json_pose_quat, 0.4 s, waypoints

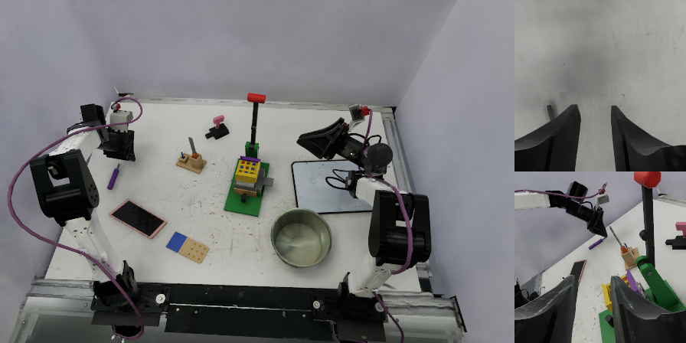R 378 -165 279, 41 89 21, 82 -26 -52, 27. L 455 413 54, 50 -13 -86, -18 -98 4, 27. Camera -152 -48 935, 54 1 -84, 3 -100 1
{"right": {"position": [0.378, -0.165, 0.279], "rotation": [0.582, -0.603, -0.178, -0.516], "gripper": 0.027}, "left": {"position": [0.455, 0.413, 0.054], "rotation": [0.042, 0.960, -0.083, 0.266], "gripper": 0.027}}

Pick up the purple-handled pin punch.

{"right": {"position": [0.377, -0.165, 0.279], "rotation": [0.583, -0.603, -0.179, -0.515], "gripper": 0.028}, "left": {"position": [0.439, 0.442, 0.069], "rotation": [0.014, 0.966, -0.022, 0.258], "gripper": 0.026}}
